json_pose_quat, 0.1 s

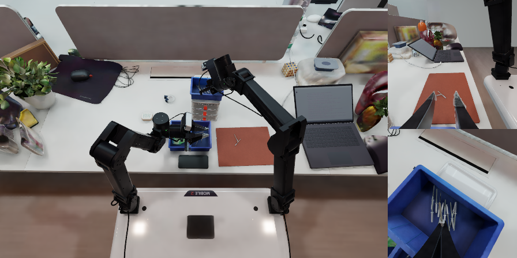R 469 -30 217, 55 33 -77, 52 -86 0, 2. L 259 -5 173, -1 -100 -1, -100 1 2, 21. Camera -155 44 937, 49 0 -87, 0 -100 0
{"right": {"position": [0.469, -0.030, 0.217], "rotation": [0.093, -0.906, -0.251, -0.327], "gripper": 0.002}, "left": {"position": [0.259, -0.005, 0.173], "rotation": [0.505, 0.506, -0.499, 0.490], "gripper": 0.021}}

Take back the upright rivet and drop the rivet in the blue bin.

{"right": {"position": [0.470, -0.032, 0.217], "rotation": [0.089, -0.908, -0.247, -0.327], "gripper": 0.000}, "left": {"position": [0.259, -0.006, 0.173]}}
